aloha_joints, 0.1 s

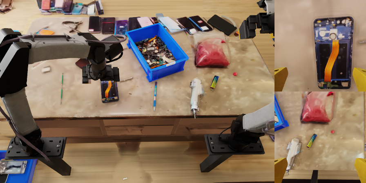R joints -12 78 98 -85 -5 -11, 273 -422 298, 44 0 -90, 1 -100 1, 94. L joints -47 105 75 -55 -12 -51, 268 144 67, 24 7 -97, 9 -99 -5, 94. Camera -251 7 727, 57 -2 -82, -2 -100 1
[-0.827, 1.824, 1.313, -0.953, -0.212, -0.896, 1.00, -0.204, 1.355, 1.708, -1.479, -0.081, -0.196, 1.00]

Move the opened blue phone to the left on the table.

[-0.840, 1.866, 1.329, -0.898, -0.216, -0.927, 1.00, -0.204, 1.355, 1.708, -1.479, -0.081, -0.196, 1.00]
